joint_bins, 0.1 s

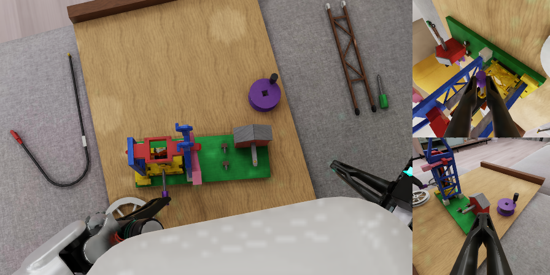R joints -35 -82 92 -22 56 -10 -40, 207 -185 155, 72 65 -25, 67 -74 0, 0. L joints -33 56 -69 -19 73 -15 -8, 216 77 90, 40 -68 -62, 9 70 -71, 9. Camera 163 17 781, 19 -4 -98, -20 -98 0

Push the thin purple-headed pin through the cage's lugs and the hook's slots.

128 128 128 128 128 128 128 0 128 128 128 129 129 130 128 0
